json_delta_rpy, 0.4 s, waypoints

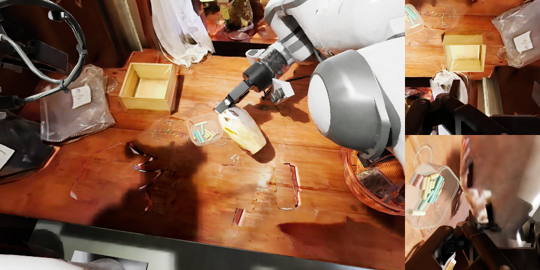R 478 40 124, -67 68 -30, -46 -6 89, 55. L 345 340 393, 48 2 -88, -1 100 2, 89. Camera 69 -2 705, 48 12 -87, 15 -99 -5

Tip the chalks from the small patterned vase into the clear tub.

{"right": {"position": {"x": -38.1, "y": 38.9, "z": -14.0}, "rotation": {"roll": -14.5, "pitch": 6.8, "yaw": -0.8}, "grip": 0.17}}
